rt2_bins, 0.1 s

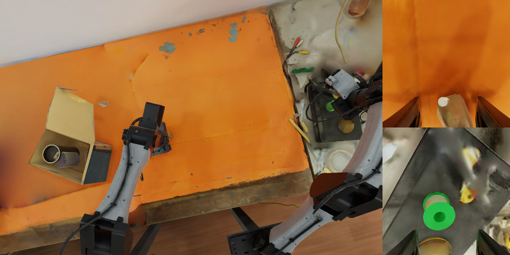R 378 -577 110, 15 -15 -98, 44 -88 20, 50. L 410 9 15, 4 -14 -99, 100 1 4, 48. Camera 307 -84 890, 13 -1 -99, -23 -97 -2

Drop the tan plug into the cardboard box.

0 128 128 128 128 128 128 124 127 128 128 128 128 128 129
